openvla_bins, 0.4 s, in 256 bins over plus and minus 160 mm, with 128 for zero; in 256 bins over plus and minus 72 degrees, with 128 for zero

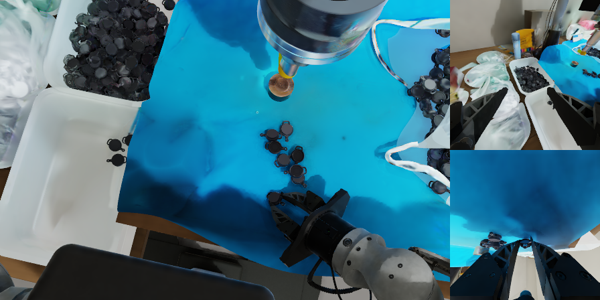R 92 89 726, -54 -35 76, -69 71 -16, 24. L -399 -106 562, 47 -51 72, 82 55 -15, 82. Camera 740, 0 -23 -97

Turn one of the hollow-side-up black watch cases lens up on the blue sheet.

129 130 129 126 130 128 117 128 128 128 128 128 128 255
